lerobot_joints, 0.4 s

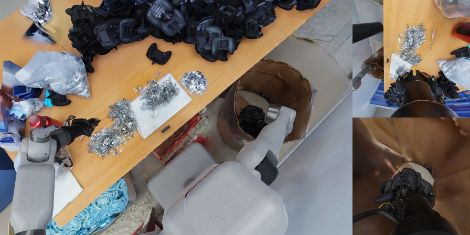R joints -52 37 -97 41 155 24 -24, 37 -650 301, 32 -20 -93, -52 -85 1, 31. L joints 110 47 -67 -90 92 -24 -47, 530 120 912, 13 -56 -82, 93 35 -10, 11. Camera 173 -7 1906, 15 -13 -98, -65 -76 0
{"right_j1.pos": -51.8, "right_j2.pos": 37.1, "right_j3.pos": -96.7, "right_j4.pos": 41.1, "right_j5.pos": 154.6, "right_j6.pos": 24.0, "right_j7.pos": -23.8, "right_grip.pos": 36, "left_j1.pos": 110.1, "left_j2.pos": 47.3, "left_j3.pos": -67.3, "left_j4.pos": -89.6, "left_j5.pos": 92.4, "left_j6.pos": -24.2, "left_j7.pos": -46.5, "left_grip.pos": 12}

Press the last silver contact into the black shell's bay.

{"right_j1.pos": -56.3, "right_j2.pos": 38.7, "right_j3.pos": -88.3, "right_j4.pos": 36.4, "right_j5.pos": 149.6, "right_j6.pos": 21.5, "right_j7.pos": -23.0, "right_grip.pos": 24, "left_j1.pos": 110.1, "left_j2.pos": 47.3, "left_j3.pos": -67.3, "left_j4.pos": -89.6, "left_j5.pos": 92.4, "left_j6.pos": -24.2, "left_j7.pos": -46.5, "left_grip.pos": 14}
